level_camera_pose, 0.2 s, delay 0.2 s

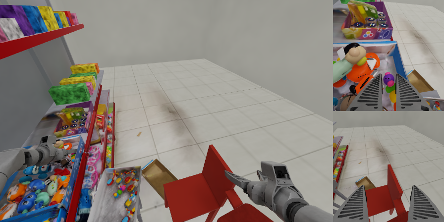R 307 527 298, 2 64 76, 100 -3 -1, 119. L -597 693 537, -3 74 68, 98 -10 15, 37. Base. Camera 966, 0 58 81, 100 1 0
R577632324502564576600497499119 L351673384497574568598490515037 B500500500

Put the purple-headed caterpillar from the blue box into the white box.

R577632325502564576600497499119 L351675385497574568598490515038
